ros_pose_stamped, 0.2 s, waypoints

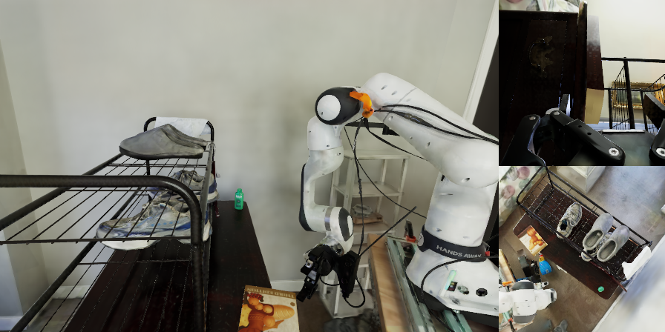R 327 113 23, 31 95 -2, -2 3 100, 88. Camera 288 682 510, 33 -90 -27, -93 -36 5
pose: {position: {x: 0.3267, y: 0.1132, z: 0.0225}, orientation: {x: 0.102, y: 0.708, z: 0.688, w: 0.122}}
gripper: {position: 0.0876}

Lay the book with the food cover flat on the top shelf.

pose: {position: {x: 0.3281, y: 0.1141, z: 0.0114}, orientation: {x: 0.112, y: 0.696, z: 0.701, w: 0.107}}
